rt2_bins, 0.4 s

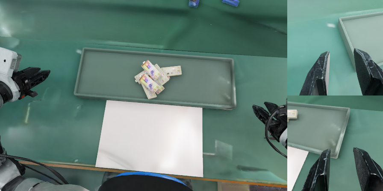R 267 -263 124, 75 32 -58, 30 -94 -14, 28. L 299 311 124, 74 -32 -59, -28 -95 16, 28. Camera 100 17 637, 30 3 -95, 11 -99 0

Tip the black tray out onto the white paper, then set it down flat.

0 162 135 110 128 158 123 170 150 111 110 130 160 135 171
